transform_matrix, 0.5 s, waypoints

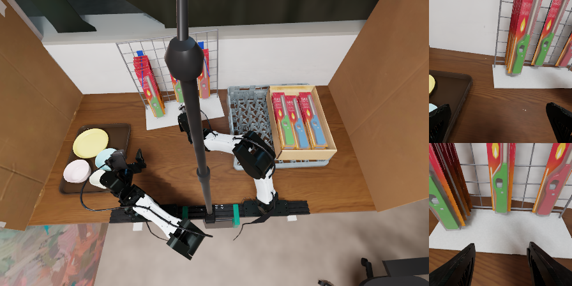R 423 95 200, 92 24 -32, 25 -97 0, 49. L 223 337 200, 99 6 -13, 7 -99 12, 91. Camera -186 -19 976, 49 -1 -87, -4 -100 -1
right matrix: 0.312 0.248 0.917 0.423 0.075 -0.969 0.236 0.095 0.947 -0.005 -0.320 0.200; gripper: 0.049
left matrix: 0.125 0.073 0.989 0.223 0.129 -0.990 0.057 0.337 0.984 0.121 -0.133 0.200; gripper: 0.091

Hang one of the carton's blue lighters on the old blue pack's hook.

right matrix: 0.543 0.197 0.816 0.392 0.103 -0.980 0.168 -0.115 0.833 -0.007 -0.553 0.218; gripper: 0.050
left matrix: 0.126 0.071 0.989 0.223 0.129 -0.990 0.055 0.337 0.984 0.121 -0.134 0.200
